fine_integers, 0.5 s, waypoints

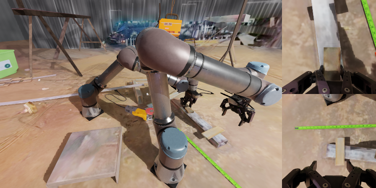R 360 -534 192, 0 0 -100, 41 91 0, 87. L 513 -245 58, 0 0 -100, -79 62 0, 50. Camera -363 -475 670, 66 55 -51, 64 -77 0
35954,-53423,19241,6574,30691,-25,8706,51259,-24453,5846,-13720,28251,27,5018

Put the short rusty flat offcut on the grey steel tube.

35981,-53358,19256,6575,30697,3,8760,51197,-24450,5789,-13721,28257,40,6978
